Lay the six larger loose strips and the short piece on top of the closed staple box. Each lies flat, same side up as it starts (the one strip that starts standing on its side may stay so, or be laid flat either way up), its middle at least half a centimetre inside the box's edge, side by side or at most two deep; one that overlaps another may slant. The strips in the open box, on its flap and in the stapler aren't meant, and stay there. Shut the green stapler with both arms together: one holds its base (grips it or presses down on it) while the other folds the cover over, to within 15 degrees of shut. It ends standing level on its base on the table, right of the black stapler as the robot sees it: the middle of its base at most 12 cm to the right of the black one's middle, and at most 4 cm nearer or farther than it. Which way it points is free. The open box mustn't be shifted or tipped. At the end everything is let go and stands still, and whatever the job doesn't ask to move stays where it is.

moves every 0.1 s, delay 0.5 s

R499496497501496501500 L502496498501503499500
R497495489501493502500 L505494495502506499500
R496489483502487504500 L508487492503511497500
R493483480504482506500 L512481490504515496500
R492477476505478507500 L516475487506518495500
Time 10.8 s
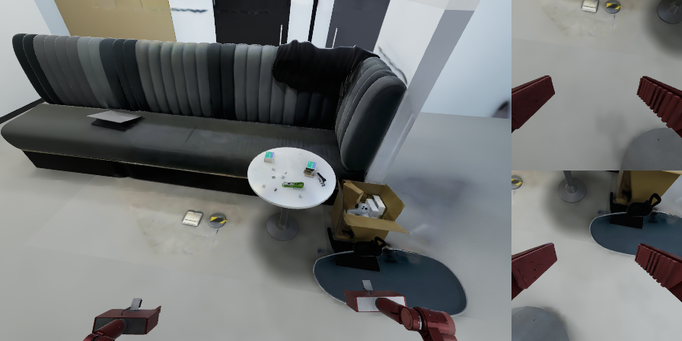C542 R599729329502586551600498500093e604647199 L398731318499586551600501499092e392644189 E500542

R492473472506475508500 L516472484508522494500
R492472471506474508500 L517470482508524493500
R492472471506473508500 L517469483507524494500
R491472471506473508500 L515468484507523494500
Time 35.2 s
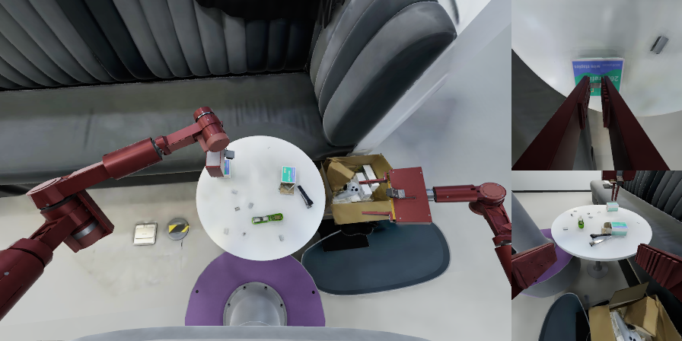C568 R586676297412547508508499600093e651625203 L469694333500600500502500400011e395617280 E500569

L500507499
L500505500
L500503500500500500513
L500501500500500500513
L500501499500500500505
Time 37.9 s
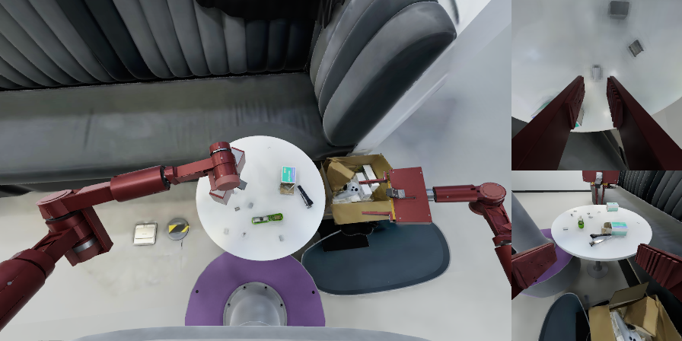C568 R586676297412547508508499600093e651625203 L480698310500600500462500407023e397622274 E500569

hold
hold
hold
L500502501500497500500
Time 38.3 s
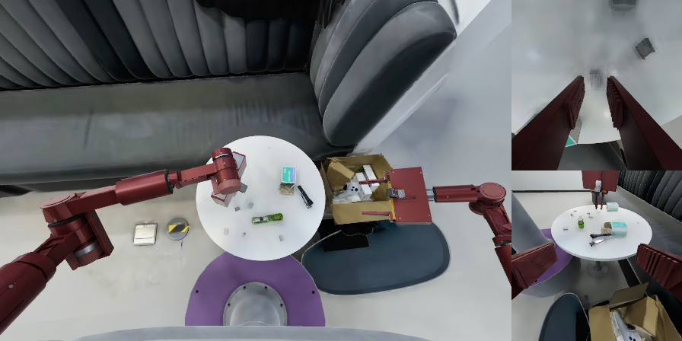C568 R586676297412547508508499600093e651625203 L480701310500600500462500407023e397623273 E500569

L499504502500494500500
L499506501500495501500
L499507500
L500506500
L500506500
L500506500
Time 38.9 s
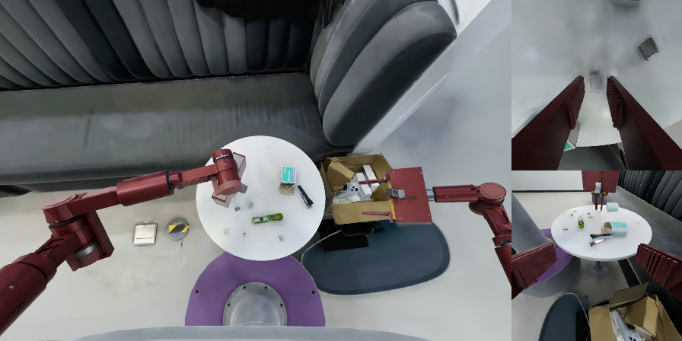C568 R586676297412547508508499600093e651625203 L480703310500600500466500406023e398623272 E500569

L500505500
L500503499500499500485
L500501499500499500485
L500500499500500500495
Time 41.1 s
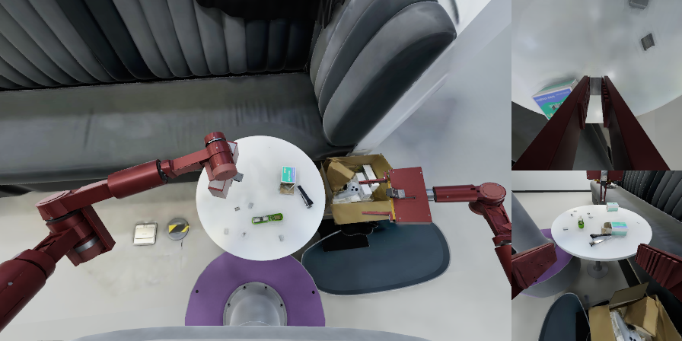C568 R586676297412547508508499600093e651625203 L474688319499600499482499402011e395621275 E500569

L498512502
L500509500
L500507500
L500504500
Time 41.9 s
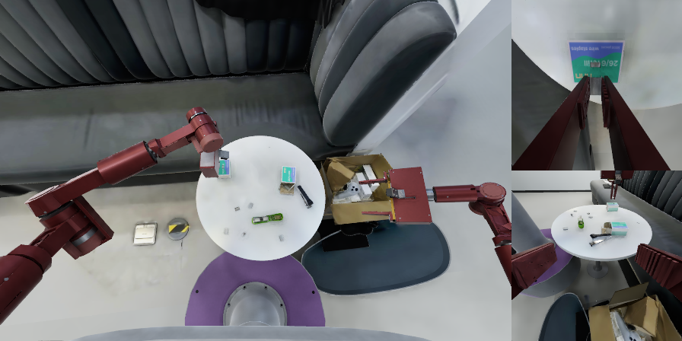C568 R586676297412547508508499600093e651625203 L464693333499600500504500400011e393619276 E500569

L501507501
L501507500
L500507500
L500506500
L500505499
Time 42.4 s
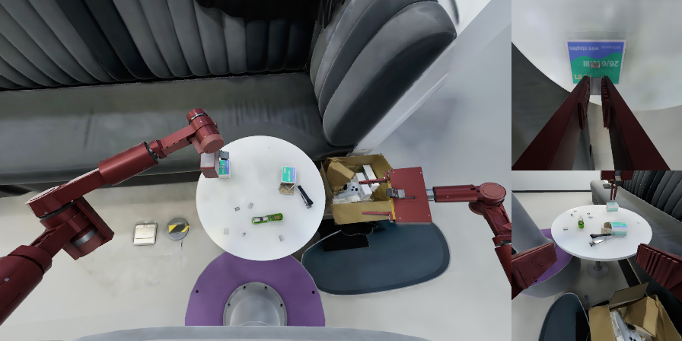C568 R586676297412547508508499600093e651625203 L464694333499600500504500400011e394620276 E500569

L500503499500500499507
L500501500500500499507
hold
hold
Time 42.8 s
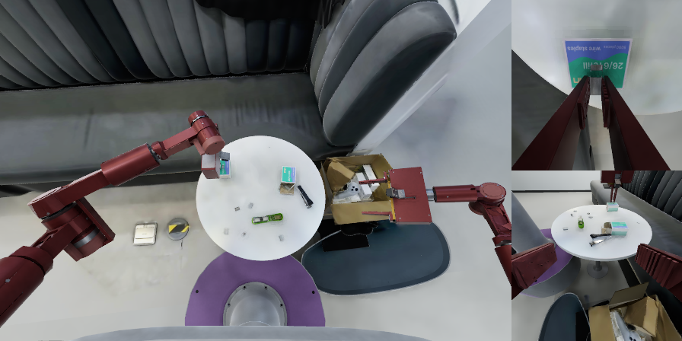C568 R586676297412547508508499600093e651625203 L464697333499600500504500400011e394620275 E500569

hold
hold
hold
hold
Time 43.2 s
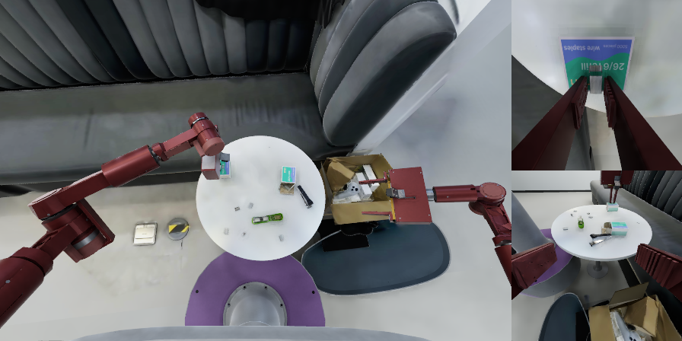C568 R586676297412547508508499600093e651625203 L464698333500600500504500400017e394620275 E500569

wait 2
L500493500
L500485500
L503475493500497500500
L506466487500494500500
L516479468500491500500
L524496451500489500500
L528502443499490500507
L527502444499490500507
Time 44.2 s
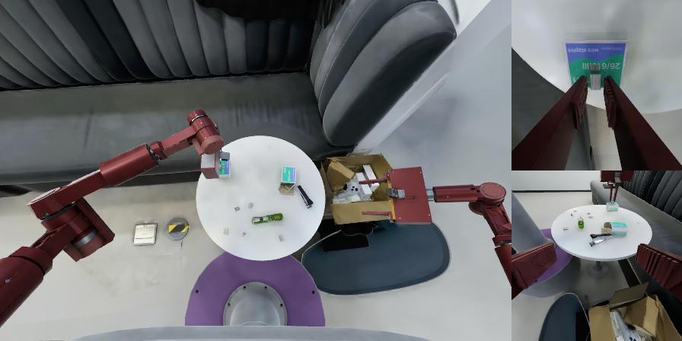C568 R586676297412547508508499600093e651625203 L465692331500600500505500400017e394621274 E500569

L523514451500491500500
L520526458500492500500
L513528471499494500500
L508525483499497500500
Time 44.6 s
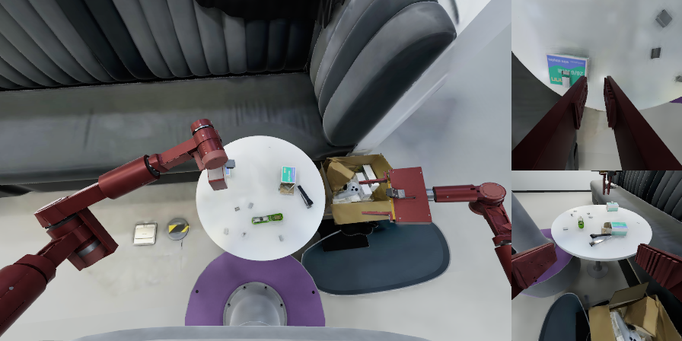C568 R586676297412547508508499600093e651625203 L474686314500600500521500402022e396626268 E500569

L503519492
L501514498
L500510500
L500508499
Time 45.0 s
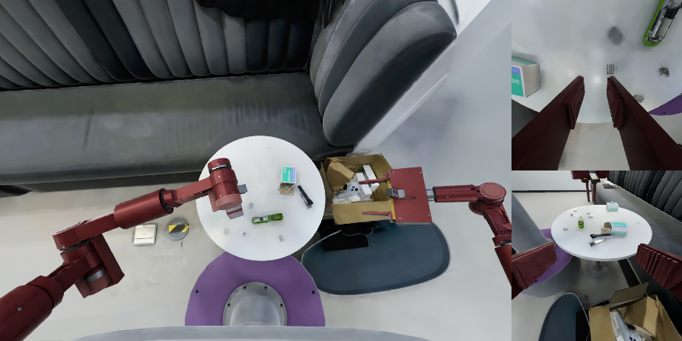C568 R586676297412547508508499600093e651625203 L482694296500600499532499405024e401632258 E500569

L500504499
hold
hold
hold
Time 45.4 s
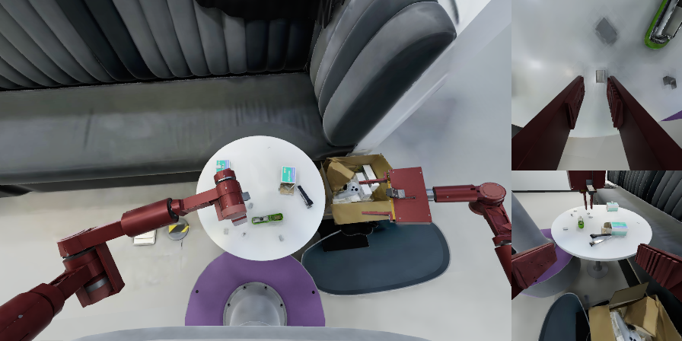C568 R586676297412547508508499600093e651625203 L483701295500600499534499406024e402634255 E500569

L502504498
L504507497
L502508497
L501508499
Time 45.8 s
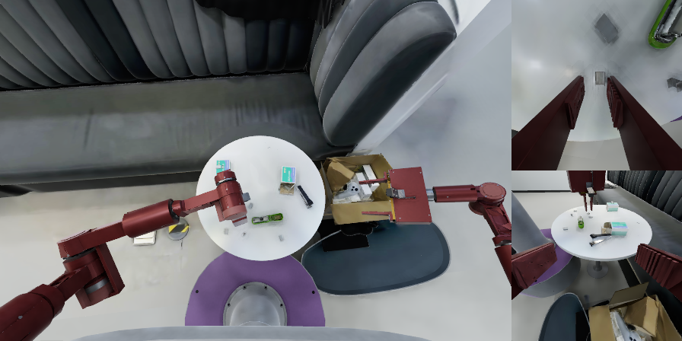C568 R586676297412547508508499600093e651625203 L483702295500600499534499406024e402634255 E500569

L500508500
L500506499
L500503499500500500484
L500501500500500500484
hold
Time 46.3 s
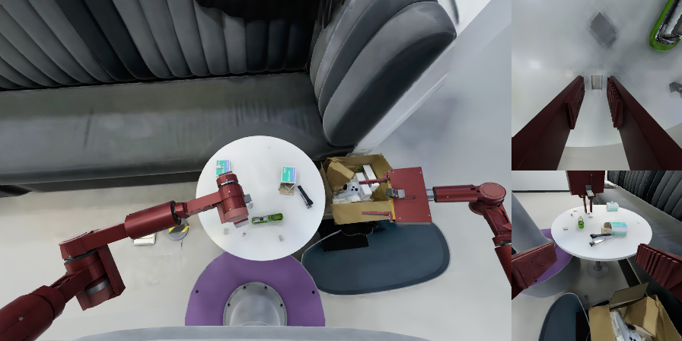C568 R586676297412547508508499600093e651625203 L484705294500600499534499406024e403634254 E500569

hold
hold
hold
hold
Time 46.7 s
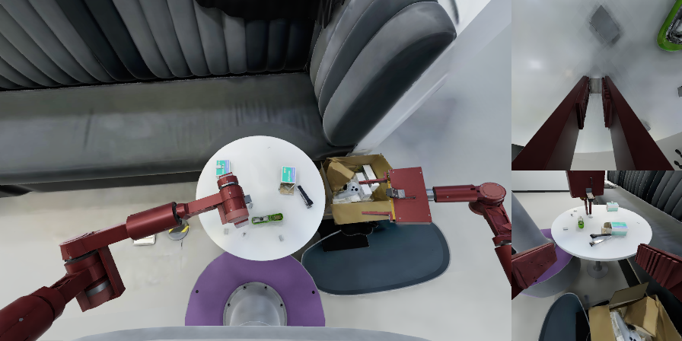C568 R586676297412547507508499600093e651625203 L484706294500600500534500406011e403635253 E500569

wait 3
L500493500
L500486500
L497478510500502500500
L495472520500504500500
L492465531501506500500
L490461537501508500500
L488472548500510499500
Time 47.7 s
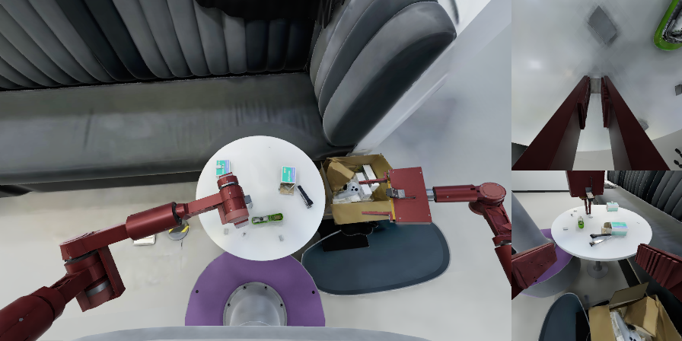C568 R586676297412547507508499600093e651625203 L483703295500600499533499406011e403633256 E500569

L486485555500512499500
L485495553501511500500
L487502548500510500500
L491508534500507500500
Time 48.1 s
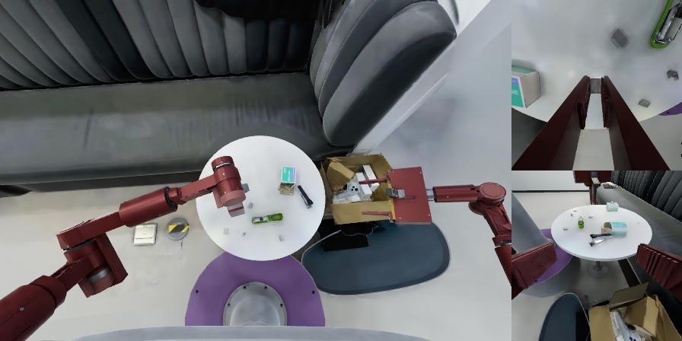C568 R586676297412547507508499600093e651625203 L481690306500600500525500403011e402630263 E500569

L495512521500504500500
L498513509
L500510502
L500509500
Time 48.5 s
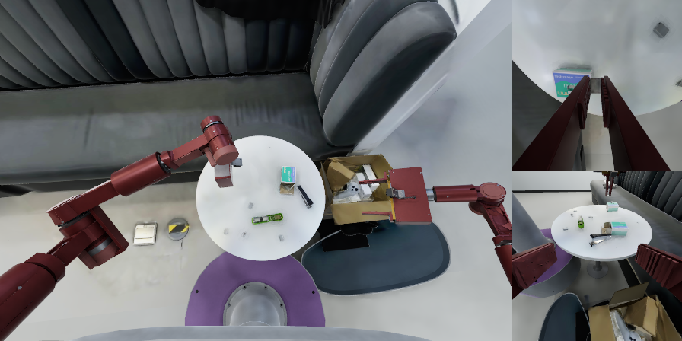C568 R586676297412547507508499600093e651625203 L474687329500600500506500400011e402622274 E500569

L500507499
L500504499
hold
hold
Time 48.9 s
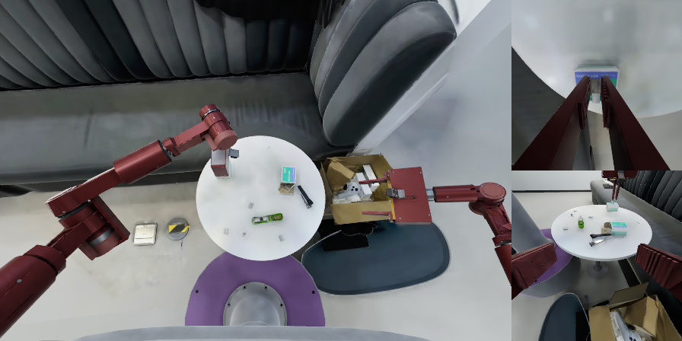C568 R586676297412547508508499600093e651625203 L474691333500600500503500400011e402620276 E500569

hold
L500504500
L500508500
L500508500
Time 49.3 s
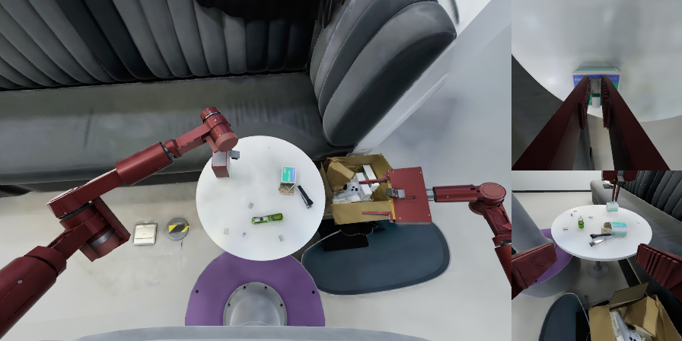C568 R586676297412547507508499600093e651625203 L473693333500600499503499400011e403621276 E500569

L500507499
L500506499
L500506500
L500503500500499500513
L500501499500499500513
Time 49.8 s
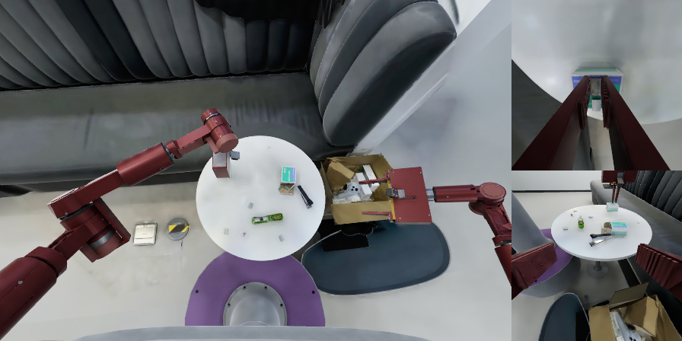C568 R586676297412547507508499600093e651625203 L473696333500600500503500400011e403621275 E500569

L500500500500500500505
hold
hold
hold
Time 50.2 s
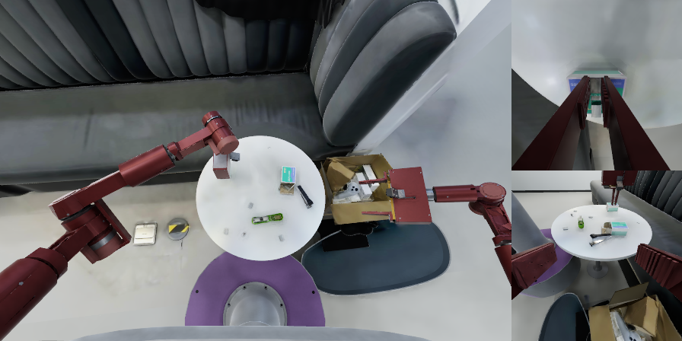C568 R586676297412547507508499600093e651625203 L473698333500600500504500400021e403622275 E500569

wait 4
L500494499
L500488499
L501477498500493500500
L503467496500486500500
L513478479501476500500
L524492463501468500500
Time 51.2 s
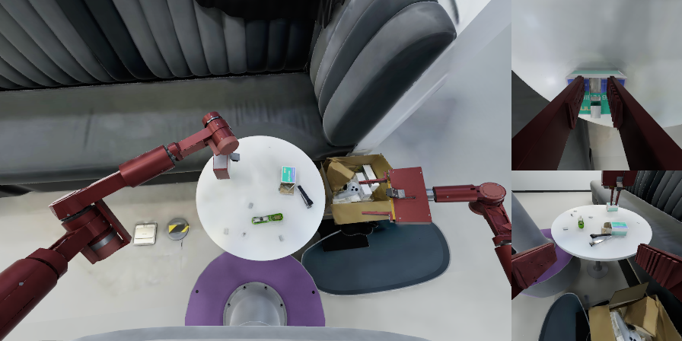C568 R586676297412547507508499600093e651625203 L474696333500600500503500400023e403622275 E500569

L528499455499467500500
L530501453499466500500
L530505452500466500500
L528508454500467499500
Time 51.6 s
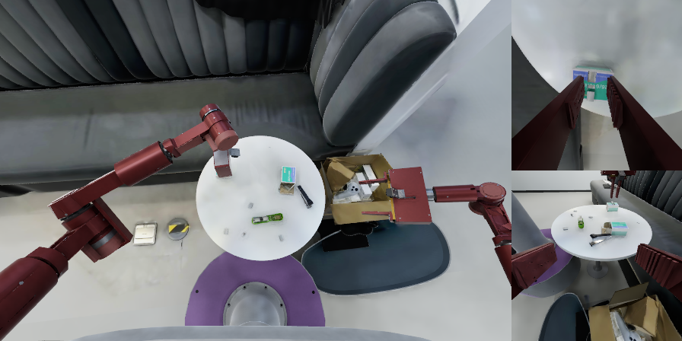C568 R586676297412547508508499600093e651625203 L476686330500600501527501404023e405623272 E500569

L522518463500474499500
L518527471499480500500e508508479
L511526481499487500500e501503491
L505522491500494500500
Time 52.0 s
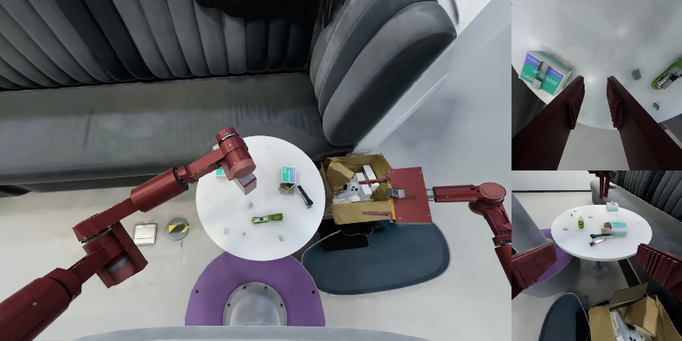C568 R586676297412547507508499600093e651625203 L488687310499600500572501431023e414631260 E500569

L501515496
L500510498
L500508500
L500507500e495498508
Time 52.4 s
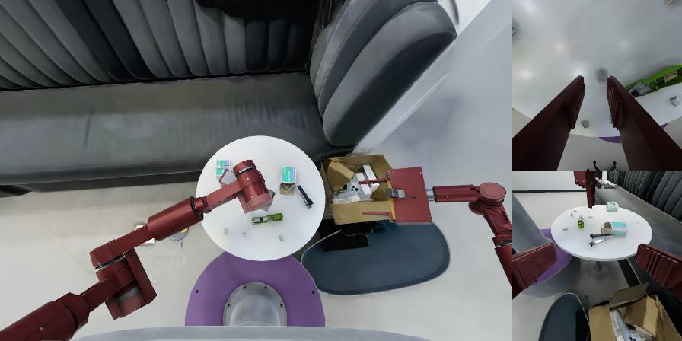C568 R586676297412547507508499600093e651625203 L496697297500600500591500458023e420635249 E500569

L500504500e495498508
hold
hold
hold
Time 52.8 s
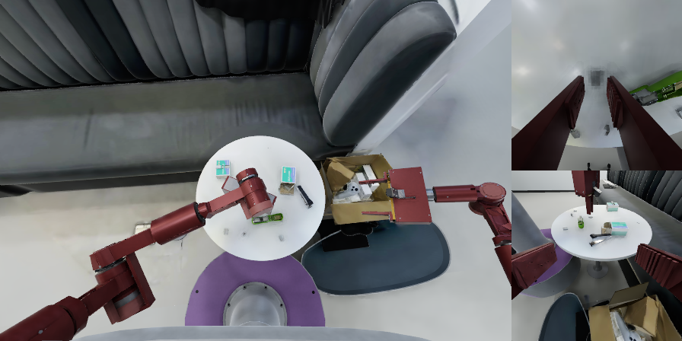C568 R586676297412547507508499600093e651625203 L496701297500600500591500459023e419636249 E500569

L499503500500497500500
L499505501500494500500
L499507501500497500500
L500508500
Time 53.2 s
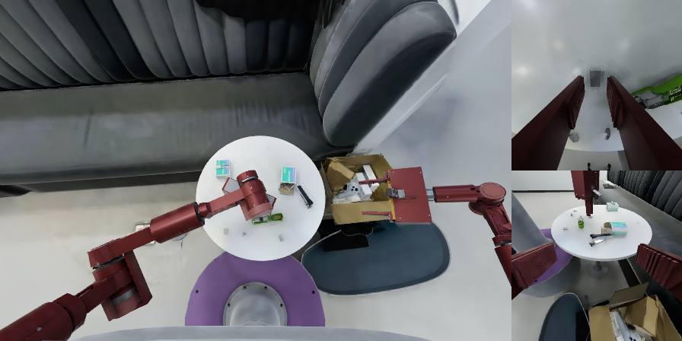C568 R586676297412547507508499600093e651625203 L496702296500600499591500459023e418636250 E500569

L500507499e496498507
L500506499e495497508
L499504501500500501485
L500501501500500500485
L500499500500500500494
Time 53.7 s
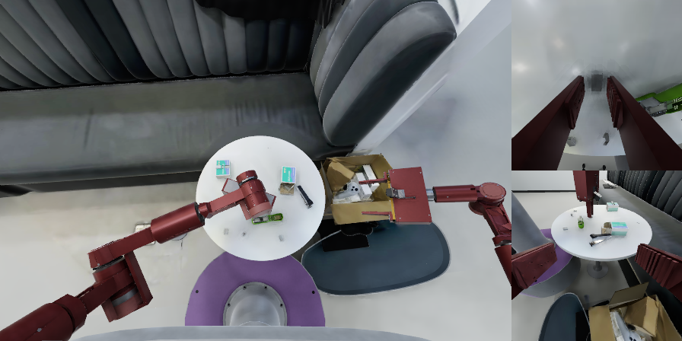C568 R586676297412547507508499600093e651625203 L496704297500600500593500464023e418636250 E500569

hold
hold
hold
hold
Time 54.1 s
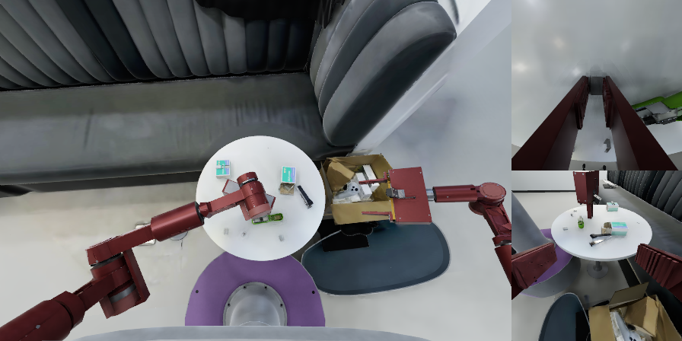C568 R586676297412547507508499600093e651625203 L496706297500600500593500464011e417635251 E500569

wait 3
L500493499
L500486500
L492478508500497500500
L484471516500494500500
L476466524500491500500
L470462530500489500500
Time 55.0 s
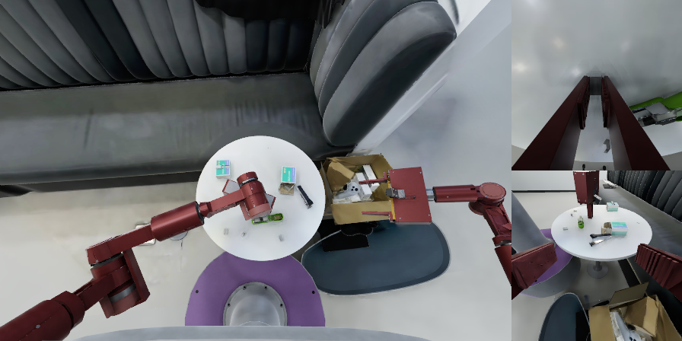C568 R586676297412547507508499600093e651625203 L495705297499600500593500464011e417635252 E500569

L465474536500487499500e481493518
L460487541500484499500e479493516
L460497540500485500500
L463503537500486500500
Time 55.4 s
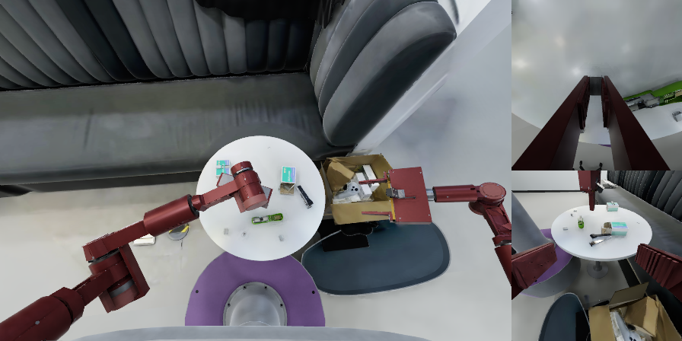C568 R586676297412547507508499600093e651625203 L488691304499600499596500474011e413633256 E500569

L473508526500490500500
L482512517501494501500
L492513507
L498512501
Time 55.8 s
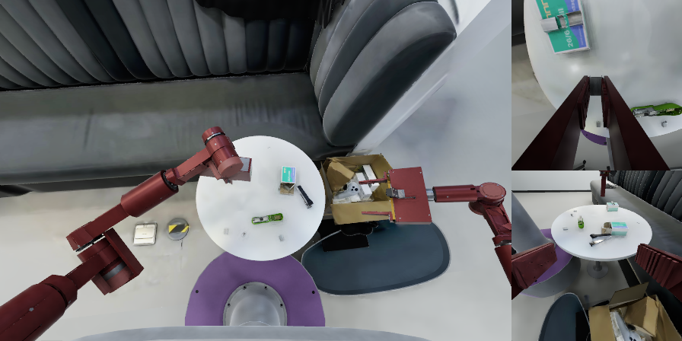C568 R586676297412547507508499600093e651625203 L471686321500600499600500495011e407631261 E500569

L500509500
L500508500
L500504500
hold
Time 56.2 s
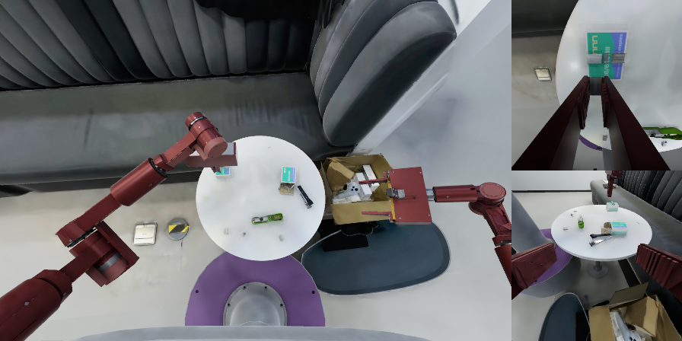C568 R586676297412547507508499600093e651625203 L465690327500600500600500504011e404631262 E500569

hold
hold
L500504500
L501508499
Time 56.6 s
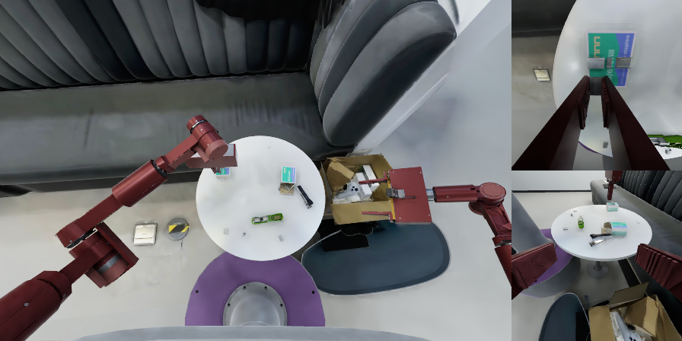C568 R586676297412547507508499600093e651625203 L465693327500600500600500504011e404631262 E500569

L500508499
L500507499
L500506499
L500506500
L500504500499500499513
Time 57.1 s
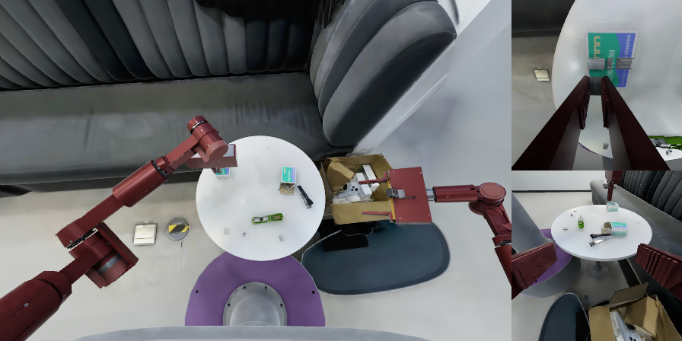C568 R586676297412547507508499600093e651625203 L465695327500600500600500504011e404631261 E500569

L500501500499500499513
L500500500500500500504
hold
hold
